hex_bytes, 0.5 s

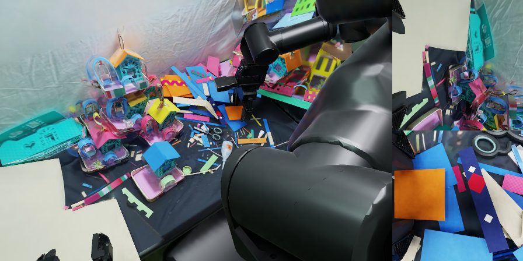R 288 794 633, 6 100 -4, -19 5 98, 73. L -199 653 104, -28 58 77, 93 -4 37, 82. Camera 805, 11 83 55, 99 -13 0

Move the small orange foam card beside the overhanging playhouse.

7E47CC7E88008008001E3800800800800800800000
